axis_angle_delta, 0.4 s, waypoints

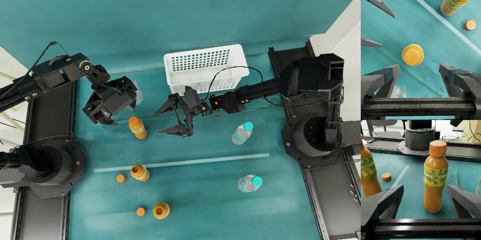R 94 79 124, -21 97 -10, 98 22 1, 55. L 100 178 207, -32 -24 -92, -62 78 1, 55. Camera -164 21 844, 34 -2 -94, -11 -99 -2

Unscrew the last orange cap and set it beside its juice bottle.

right position: 1.5 -0.3 -1.6; rotation: -0.69 0.55 -0.47 1.7; gripper: 5.6
left position: 1.6 -0.5 0.4; rotation: -0.62 0.03 -0.78 3.1; gripper: 5.6
